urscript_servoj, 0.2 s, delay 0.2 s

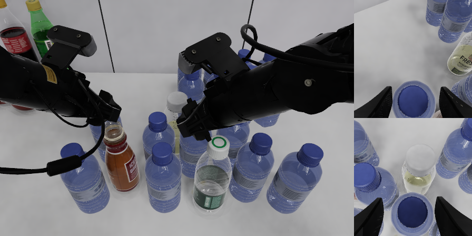R joints 39 93 -56 0 16 -3, 330 -47 159, 51 43 -74, 64 -77 0, 53. L joints -29 89 -52 2 16 -1, 362 122 150, 59 -31 -75, -47 -88 0, 52. Camera 34 -16 440, 72 0 -70, 1 -100 1
servoj([0.6885, 1.6297, -0.9736, -0.0004, 0.2795, -0.0532]) # right
rq_move(119) # right
servoj([-0.5066, 1.5512, -0.9154, 0.0353, 0.2769, -0.0201]) # left
rq_move(122) # left

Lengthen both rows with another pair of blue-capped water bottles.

servoj([0.6847, 1.6367, -0.9598, -0.0056, 0.2586, -0.0474]) # right
rq_move(118) # right
servoj([-0.4977, 1.5580, -0.8943, 0.0265, 0.2760, -0.0043]) # left
rq_move(118) # left
